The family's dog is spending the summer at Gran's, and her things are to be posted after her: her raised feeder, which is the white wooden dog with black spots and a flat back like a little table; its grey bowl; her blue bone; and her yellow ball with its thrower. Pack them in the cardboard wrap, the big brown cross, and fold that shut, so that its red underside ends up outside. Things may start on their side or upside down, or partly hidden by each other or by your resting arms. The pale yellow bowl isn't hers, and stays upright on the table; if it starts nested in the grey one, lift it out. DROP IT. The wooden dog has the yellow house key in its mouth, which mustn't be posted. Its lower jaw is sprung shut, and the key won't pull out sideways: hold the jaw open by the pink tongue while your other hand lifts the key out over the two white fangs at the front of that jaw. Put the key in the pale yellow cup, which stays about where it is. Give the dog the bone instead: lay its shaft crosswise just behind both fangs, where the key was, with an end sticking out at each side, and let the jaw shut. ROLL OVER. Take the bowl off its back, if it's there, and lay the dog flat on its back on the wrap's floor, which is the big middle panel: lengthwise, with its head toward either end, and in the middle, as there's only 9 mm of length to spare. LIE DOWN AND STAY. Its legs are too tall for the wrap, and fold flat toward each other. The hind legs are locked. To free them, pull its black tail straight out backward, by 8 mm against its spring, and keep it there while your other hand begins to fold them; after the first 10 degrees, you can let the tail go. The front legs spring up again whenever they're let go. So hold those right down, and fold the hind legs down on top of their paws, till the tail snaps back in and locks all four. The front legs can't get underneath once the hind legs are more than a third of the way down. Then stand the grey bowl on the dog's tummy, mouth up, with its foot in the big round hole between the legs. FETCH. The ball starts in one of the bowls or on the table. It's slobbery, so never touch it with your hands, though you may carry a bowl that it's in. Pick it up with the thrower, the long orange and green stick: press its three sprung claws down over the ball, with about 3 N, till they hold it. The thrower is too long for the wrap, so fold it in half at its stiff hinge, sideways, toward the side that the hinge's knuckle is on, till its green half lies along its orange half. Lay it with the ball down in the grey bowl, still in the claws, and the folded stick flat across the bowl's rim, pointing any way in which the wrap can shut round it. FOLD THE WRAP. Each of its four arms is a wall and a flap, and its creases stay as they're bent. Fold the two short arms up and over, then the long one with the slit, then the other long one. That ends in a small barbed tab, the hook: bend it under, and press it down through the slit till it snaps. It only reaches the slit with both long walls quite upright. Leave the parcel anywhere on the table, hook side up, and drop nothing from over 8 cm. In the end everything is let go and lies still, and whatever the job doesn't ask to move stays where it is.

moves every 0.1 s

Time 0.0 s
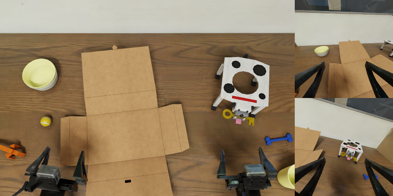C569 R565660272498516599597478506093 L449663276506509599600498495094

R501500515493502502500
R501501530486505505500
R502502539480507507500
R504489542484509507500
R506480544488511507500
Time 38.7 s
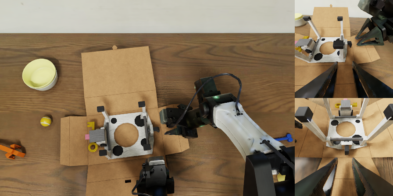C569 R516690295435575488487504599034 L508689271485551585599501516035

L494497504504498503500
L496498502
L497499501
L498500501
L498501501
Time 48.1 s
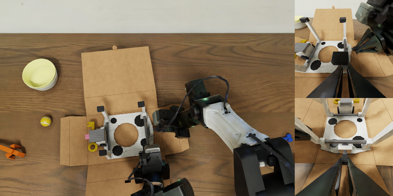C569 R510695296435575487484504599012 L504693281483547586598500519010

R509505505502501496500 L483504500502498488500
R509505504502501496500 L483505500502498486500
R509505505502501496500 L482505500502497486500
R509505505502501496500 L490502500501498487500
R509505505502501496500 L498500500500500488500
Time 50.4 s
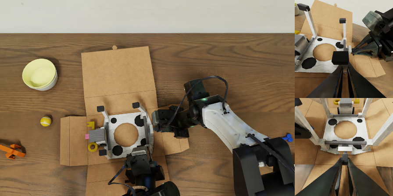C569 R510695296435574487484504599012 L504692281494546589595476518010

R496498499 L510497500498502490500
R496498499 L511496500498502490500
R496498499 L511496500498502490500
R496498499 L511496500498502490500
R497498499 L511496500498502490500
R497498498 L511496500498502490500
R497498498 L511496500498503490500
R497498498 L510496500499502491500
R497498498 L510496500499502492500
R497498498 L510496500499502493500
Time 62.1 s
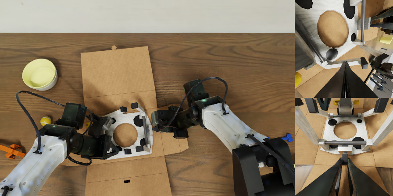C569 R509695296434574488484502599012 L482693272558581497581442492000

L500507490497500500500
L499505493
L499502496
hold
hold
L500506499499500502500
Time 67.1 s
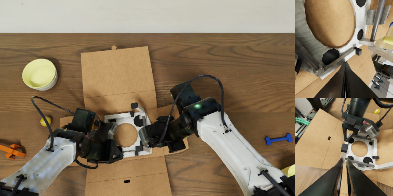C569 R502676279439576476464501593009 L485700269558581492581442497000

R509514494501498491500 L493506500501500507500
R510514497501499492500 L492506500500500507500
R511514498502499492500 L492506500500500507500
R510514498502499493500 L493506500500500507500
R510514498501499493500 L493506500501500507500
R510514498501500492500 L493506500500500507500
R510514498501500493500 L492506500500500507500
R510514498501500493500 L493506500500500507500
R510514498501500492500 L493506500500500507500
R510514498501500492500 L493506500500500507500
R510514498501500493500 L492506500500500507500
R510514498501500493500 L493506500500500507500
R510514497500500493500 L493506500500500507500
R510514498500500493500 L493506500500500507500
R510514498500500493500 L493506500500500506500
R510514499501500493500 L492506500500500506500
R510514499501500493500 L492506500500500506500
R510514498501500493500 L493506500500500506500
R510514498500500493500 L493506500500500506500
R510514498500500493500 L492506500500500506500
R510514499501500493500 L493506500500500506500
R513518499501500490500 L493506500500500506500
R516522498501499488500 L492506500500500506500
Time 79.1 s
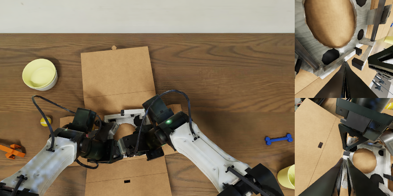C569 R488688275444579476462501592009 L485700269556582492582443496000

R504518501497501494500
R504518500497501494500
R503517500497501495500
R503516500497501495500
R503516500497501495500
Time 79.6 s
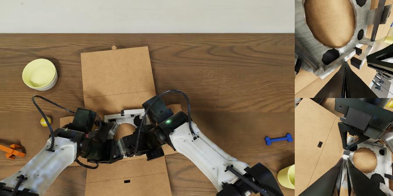C569 R488689275444579476462501592009 L485700269556582492582443496000

R503516500497501495500
R503515500497501495500
R503515500497501495500
R503512501498501496500
R502508501499501497500
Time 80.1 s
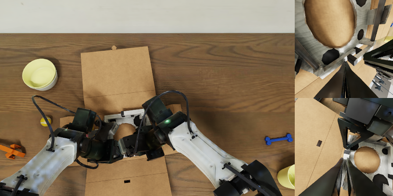C569 R489690275445580475462503592009 L485700269556582492582443496000

R502508501499501497500
R502508501499501497500
R502508501499501497500
R502508501499501497500
R501508501499501497500
R501507501499501497500
R501507501
R501507501
R501507500
R501507501
R501507501
R501507501
R500493503503500500500 L501486505506500499500
R499478505507500502500 L502472509512500498500
R497465505504503502500 L499460511508497498500
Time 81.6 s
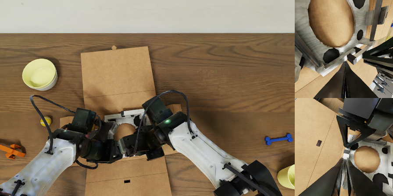C569 R489690275446581476463503593009 L484698269554584494584446494000

R496454505501505502500 L498452511502495497500
R491455505498511505500 L494458517498488496500
R488462506497516508500 L490463525500482494500
R487470502494520509500 L484468524498477494500
R489478494489522509500 L484470521496476494500
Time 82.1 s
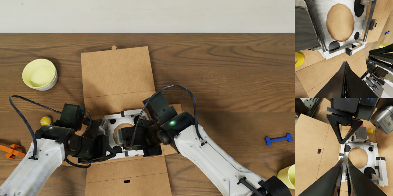C569 R486680278439578485480503598009 L479690270554584495584447513000

R489482490486522509500 L484470521495475494500
R489483489484523509500 L484470522495475494500
R488482489484523509537 L484472522495474493540
R488483489484523509537 L483473522496474494540
R488485490484523509518 L483474520495474494523
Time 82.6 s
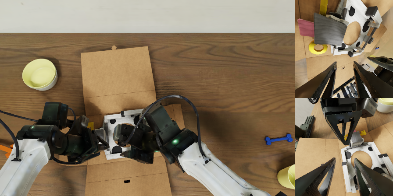C569 R481678277428569494507516598045 L472687275554584500575451546040

R489488492484524508500 L483474521495474494500
R490490493484524507500 L482475521496474494500
R490491494485525507500 L481477521496474495500
R490492495486525507500 L480478520495474495500
R491493496486525506500 L480479520495474495500
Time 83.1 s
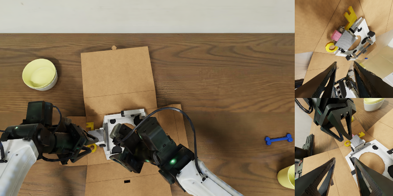C569 R476677274422562505531533589045 L464685280555583506555459572040

R491495498486526506500 L479480520495474496500
R491495500487526507500 L478482520495474496500
R492496500487527507500 L478483520495473496500
R493497501487527507500 L477485520494473496500
R493499502487527507500 L477487519494473496500
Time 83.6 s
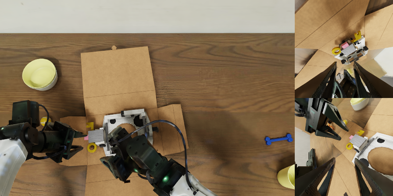C569 R470678272420557518551549570045 L456684285553584512529469591040

R494501503488527507500 L476488520494473497500
R495505503487527506500 L476492519493473497500
R496511504487527505500 L475493520493473497500
R497514504487528505500 L475494521493473497500
R498515505488528506500 L475494522494473497500
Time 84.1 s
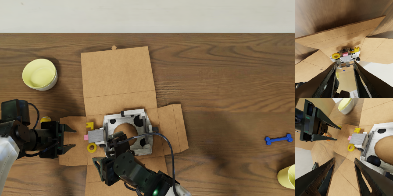C569 R466680271423555531563561548045 L448686288549586514502483599040

R499514505488528506500 L480498521493476497500
R500515506488528506500 L486502519492479497500
R498512509491523505500 L495503516495486497500
R496507513495518505500 L501500514498493497500
R493499515499513505500 L505497513501497497500
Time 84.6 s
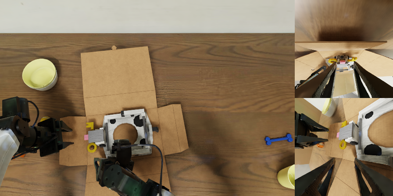C569 R465689271432559543571568519045 L443691291547587511481498598040

R490493514501509506500 L506496512502499497500
R489491512501507505500 L507495512503500497500
R489493511501506504500 L506495513503501498500
R489493510501505504500 L507495513503501498500
R490495509501505503500 L506494513503501498500
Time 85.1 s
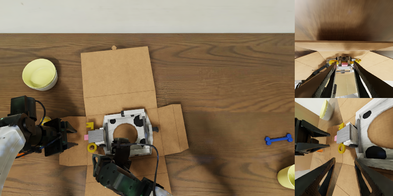C569 R463692273434558547570571511045 L446694290548587506483502599040

R491492508502504503500 L504492513504500498500
R492490507503503503500 L501491514505499498500
R493488506503502503500 L500490514505498498500
R493488506503502503500 L500490514505498498500
R493488506503501503500 L500490513505498498500
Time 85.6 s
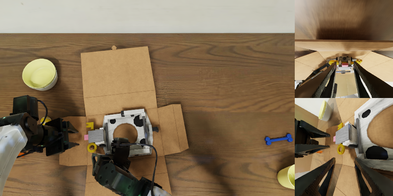C569 R463693274434558548570571509045 L447695290549587505484503599040

R494488506503501502500 L500490513505499497500
R494488506503501502500 L500490513505499497500
R493488506504501502500 L500490514505499498500
R494488506503501502500 L500489514506499498500
R494489506503501502500 L500488514506499498500
R494489506503501502500 L500489514506499498500
R494489505503501502500 L500489514506499498500
R494489505503501502500 L500489513506499498500
R494489505503501502500 L500489513506499498500
R494489506503501502500 L500489513506499498500
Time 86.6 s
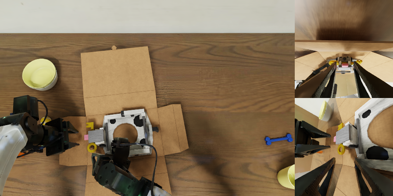C569 R463692274434558548570571509045 L447695290549587505484504599040

R494489506503501502500 L500489513506499498500
R495491505503501502500 L500489513506499498500
R496493504503501501500 L501489512505499498500
R497493504 L501490509504499497500
R497493503 L502493506503499497500
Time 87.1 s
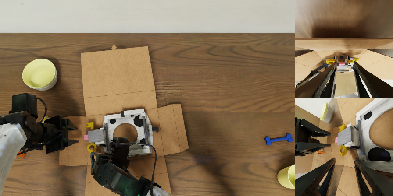C569 R462691275434557549569572509045 L447694292548587507484501599040

R496493503 L502494504502499498500
R496493503 L502495504
R496493503 L502495504
R497493503 L502495504
R497493503 L501495504
R497494503 L501495504
R497494503 L501495504
R497494502 L501495504
R497495502 L501495504
R497495502 L501495503
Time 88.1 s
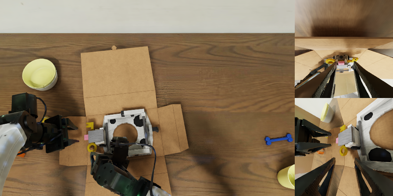C569 R462691275434557549569572509045 L447693293549587508484500599040

R497495502 L501495503
R498495502 L501496502
R498495503 L501496502
R498495503 L501497502
R498495502 L501497501
R498495502 L501497501
R497495502 L501497501
R497495502 L500497501
R498495503 L500497501
R498495503 L500497501
R498495502 L501497501
R497495502 L500497501
R498495503 L500498501
R498495503 L500498501
R498495502 L500498501
R498495503 L504500498500501499500
R498495503 L507502495499502499500
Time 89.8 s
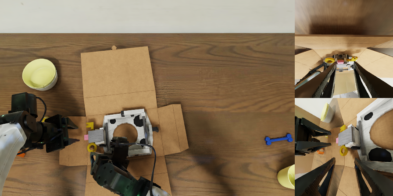C569 R462691275434557550569572509045 L448693293550586508483500599040

R498495503 L507503494
R498495502 L508505493497502500500
R498495502 L508507492496502500500
R498495502 L508508491496502500500
R498495502 L508510492495502500500
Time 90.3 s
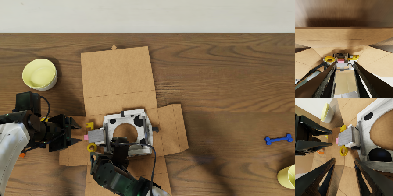C569 R462691275434557550569572509045 L450693293550586507486500599040

R498495502 L508512492494502500500
R498496502 L506512492494502500500
R499497501 L503512493494501500500
R499498501 L501510493495500500500
L501509494496500500500
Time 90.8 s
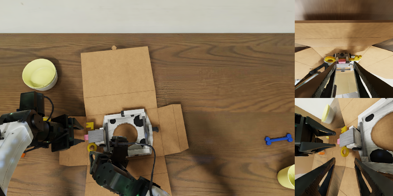C569 R461690275434556550569572510045 L452694293551586505487501599040

L501508494496500500500
L501508494496500500500
L501508494496500500500
L501508494496500500500
L501508494496501500500
L501508494496501500500
L501506495
L500504496
L500504496
L500504496
L500504496
L500504496
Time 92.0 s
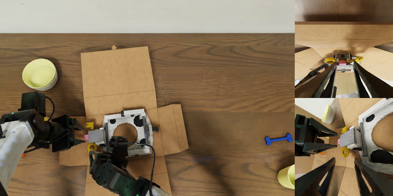C569 R461690275434556550569572511045 L452695292551586504487503599040

L500504497
L500503497
L500502497
L500501497
L500501497
L500501497
L500501498
L500501498
L499501498
L499501498
L499501498
L499501498
L499501498
L499501499500500501460
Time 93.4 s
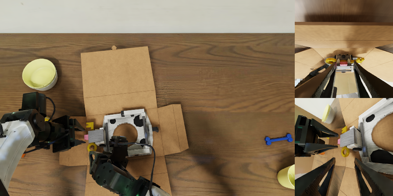C569 R461690275434556550569572511045 L452696292551586502487505599040

L499501499500500501460
L499501499500500501483
L499501499500500501483
L499501499500500501483
hold
hold
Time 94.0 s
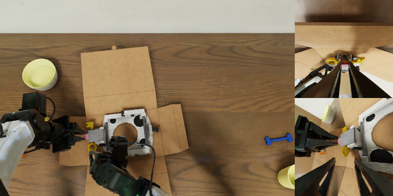C569 R461690275434556550569572511045 L452696292551586502487505599018

hold
hold
hold
R496502504499500501500
R492504508
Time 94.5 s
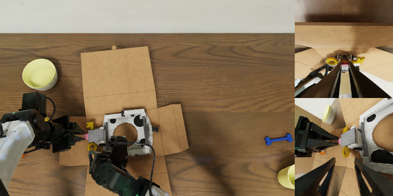C569 R460689276433555551568572511045 L452696292551586502487505599018

R490507509498499501500
R493511507
R495511505
R494510503
R494510503
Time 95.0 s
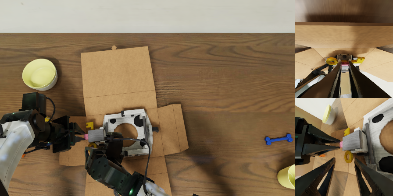C569 R457691279433555551568573510045 L452696292551586502487505599018

R494510503
R495510503
R497509501
R499507500
R500507499
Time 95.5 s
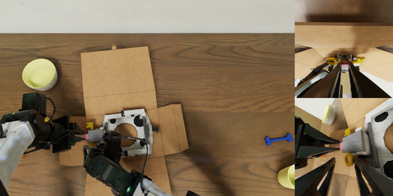C569 R456692280433555551567573510045 L452696292551586502487505599018

R500507499
R500507499
R500507499
R500507499
R500505499
R500503499
hold
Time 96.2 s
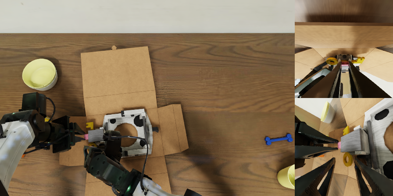C569 R456693280433555549568573510045 L452696292551586502487505599018

hold
hold
R501502500
R502503501
R502503501
R502503500
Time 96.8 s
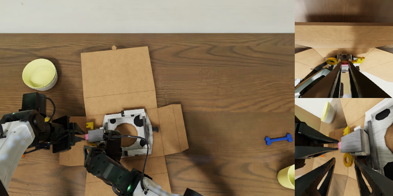C569 R455693280432555549567573510045 L452696292551586502487505599018

R503503500
R503503500
R503503500
R503503500
R503503500
R503503500
R503503500
R503504500
R503503500
R503503500
R503503500
R505506499
R507508499
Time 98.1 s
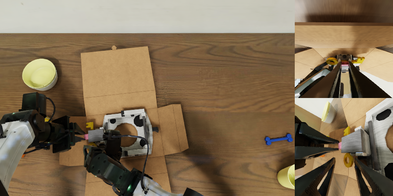C569 R455693281432554549566574511045 L452696292551586502487505599018

R508510499
R507510498
R507510498499501497500
R504507498
R502504499499500498500
R502504499
R502504499
R502504499
R502504499
R502504499
R502504499
R502504499
R502504499
R502504499
R502504499
R502504499
R501503499
R501502499
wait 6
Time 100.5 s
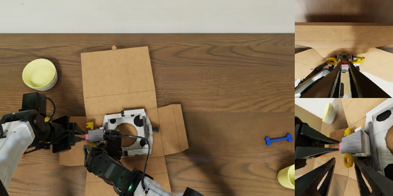C569 R455693281431553549566574512045 L452696292551586502488505599018

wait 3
R502504498
R504505497
R504506496
R505507496
R505507496
R505508496
R505508496
R505507496
R505508496
R505507496
R505507496
R505508496
R505507496
R505508496
R505508496
R505507496
R505507496499501499495
R505507496499501499495
R505507497499501499490
R504506497499501499490
R502503498500501500490
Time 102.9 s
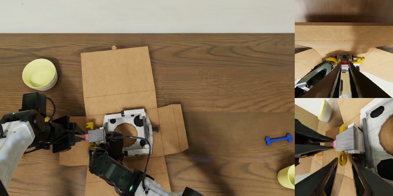C569 R457696280433557548569572510031 L452696291551586502488505599018

R499496500501500502490
R498494500502500503490
R498494500502500503490
R499495500501501502490
R500497500501501501491
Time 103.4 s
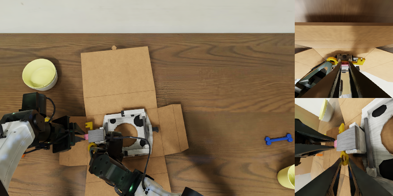C569 R457695280432556548567573510015 L452696291551586502488505599018

R500497500501501501492
R501498501501501501493
R501499501501501500495
R502500501501501500495
R502500501501501500495
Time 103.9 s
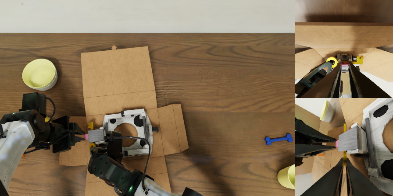C569 R456695279432555548567574510006 L452696291551586502488505599018

R502500500501501500495
R502500500501501500505
R502500501
R502500501
R502500500
R502500501
R502500501
R502500501
R502500501
R502500500
R502500500
R502500500
R502500500
R502500501
R502500500 L501497501499500505490
R502500500 L501494501499500510490
L501491502498500514490
L501489502498500517490
L502489502498499517490
L502489502498499517490
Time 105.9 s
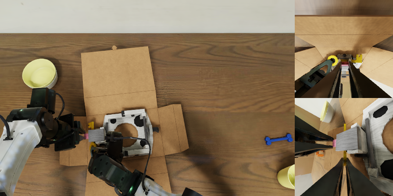C569 R456695280432555549567574510006 L452694292535594500487505599018

L502490502498499516490
L502490502498499516490
L503490502498498516490
L503490502498498516490
L503490502498498516490
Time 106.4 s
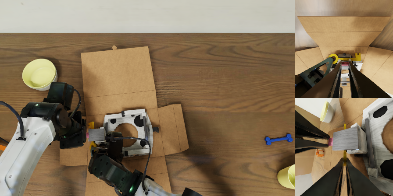C569 R457695280432555549567574510006 L453691292513599497487504599018

L504491502497498515490
L502493502498498510490
L501496502499498505490
L501497502
L501498502
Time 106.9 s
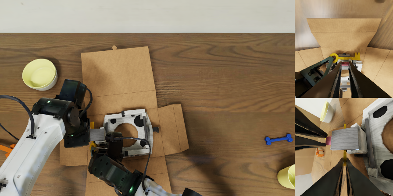C569 R457695280432555549567574510006 L453690292502600496486504599018

L500498502
L500498502
L500498502
L501498502
L501498502
L500498502
L500498502
L500498502
L500498502
